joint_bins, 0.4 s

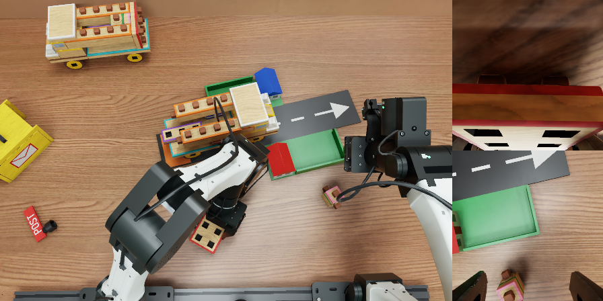R joints 1 72 59 -53 0 1, 288 -246 169, 42 0 -91, 0 -100 0, 62. L joints -44 119 73 -73 7 -13, 159 65 25, -43 25 -87, -50 -87 0, 63. Camera 31 40 899, 34 -1 -94, -2 -100 0

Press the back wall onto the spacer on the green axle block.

106 129 140 98 65 121 255 132 116 136 114 135 140 61
